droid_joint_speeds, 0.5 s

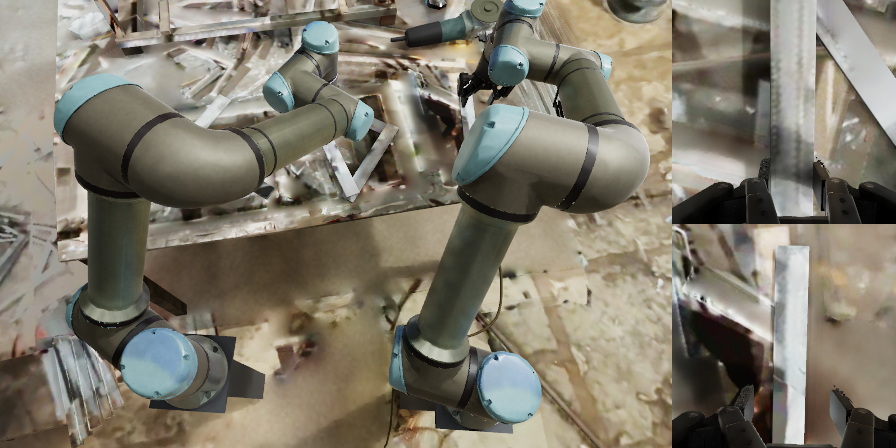R joints 76 -53 78 -115 -90 -195, 718 -338 81, 0 0 -100, 4 -100 0, 64. L joints 58 -56 89 -123 -90 -238, 630 70 46, -1 0 -100, 45 -89 -1, 36. Camera -47 -3 1017, 38 2 -92, 6 -100 1

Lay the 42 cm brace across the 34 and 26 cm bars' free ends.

[-0.02, -0.02, 0.29, -0.27, 0.00, -0.02, 0.27, 0.00, 0.07, 0.04, -0.10, 0.00, 0.00, 1.00]
